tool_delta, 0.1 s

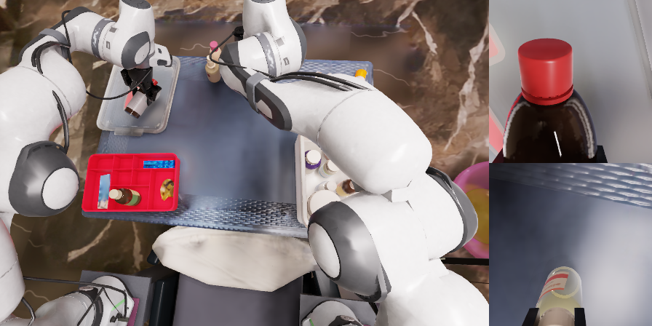R 17 736 440, -2 100 1, 99 1 13, 26. L -401 813 451, -32 91 -25, 86 17 -48, 54. Camera 862, -4 97 25, 100 4 0

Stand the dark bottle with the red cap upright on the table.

R482487494498498441474 L472521435479511528461
